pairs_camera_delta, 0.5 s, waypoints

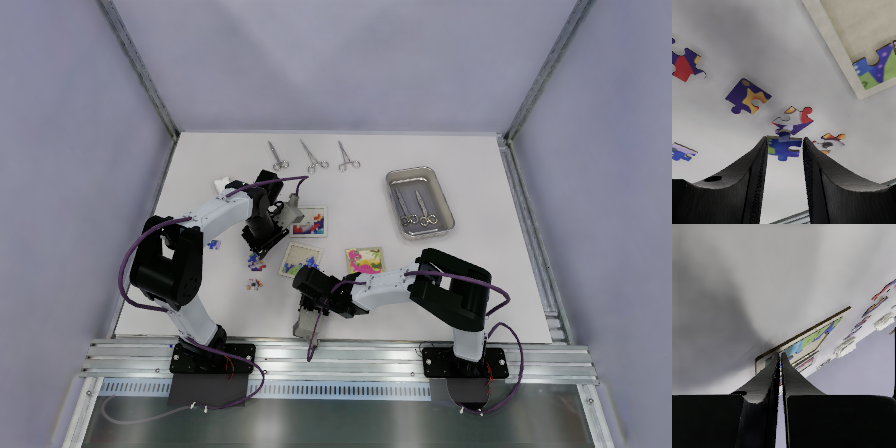R -76 153 992, -48 11 87, -84 -33 -42, 0. L -207 74 998, 6 46 89, 64 67 -39, 26. Camera 942, 0 -52 -86

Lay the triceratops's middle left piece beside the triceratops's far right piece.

R: position x=+2 y=+3 z=+1 rotation rx=-0.9 ry=+0.4 rz=-0.6 | L: position x=-105 y=-10 z=+12 rotation rx=+3.6 ry=+15.7 rz=+38.7 grip=-11
